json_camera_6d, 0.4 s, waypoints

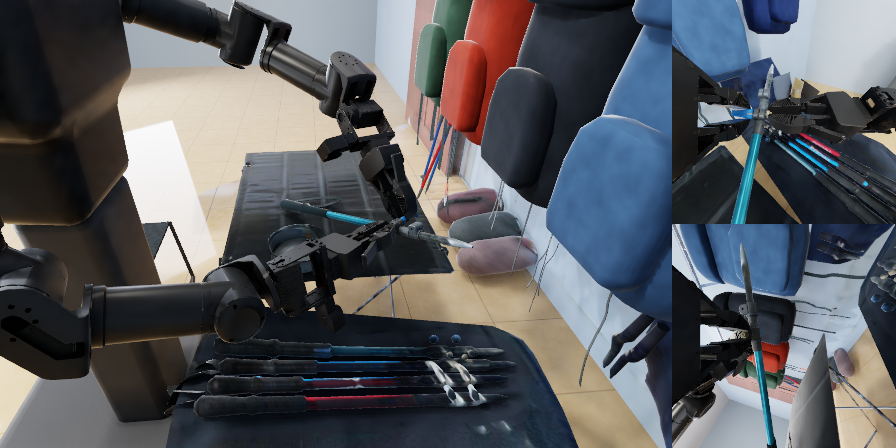R 97 10 771, 75 -39 54, -64 -22 73, 13. L 140 -20 805, 39 90 -19, -42 36 84, 18. Camera 627, 0 -83 -56
{"right": {"position": [0.097, 0.010, 0.771], "rotation": [0.166, 0.897, 0.411, -0.644, -0.217, 0.734], "gripper": 0.013}, "left": {"position": [0.140, -0.020, 0.805], "rotation": [-0.820, 0.248, -0.516, -0.419, 0.355, 0.836], "gripper": 0.018}}

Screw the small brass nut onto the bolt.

{"right": {"position": [0.097, 0.010, 0.771], "rotation": [0.165, 0.897, 0.411, -0.643, -0.217, 0.734], "gripper": 0.033}, "left": {"position": [0.140, -0.020, 0.805], "rotation": [-0.819, 0.249, -0.517, -0.419, 0.356, 0.835], "gripper": 0.000}}
